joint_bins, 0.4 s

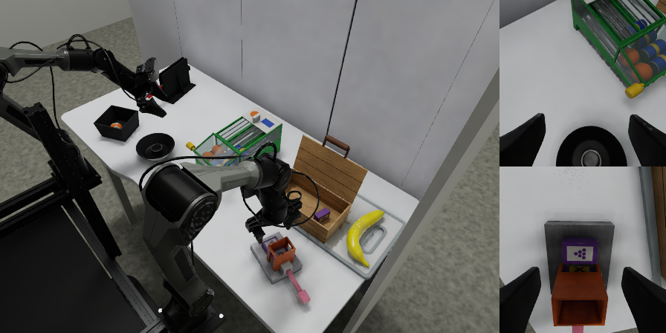R joints 1 85 -49 -5 55 -71, 253 -303 100, 1 0 -100, 97 -26 1, 75. L joints -3 69 -43 -30 36 53, 293 212 191, 52 -38 -77, -59 -81 0, 80. Camera -122 -603 836, 48 49 -73, 72 -70 0

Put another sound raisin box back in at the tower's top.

127 132 133 128 119 129 178 128 128 128 128 128 128 204
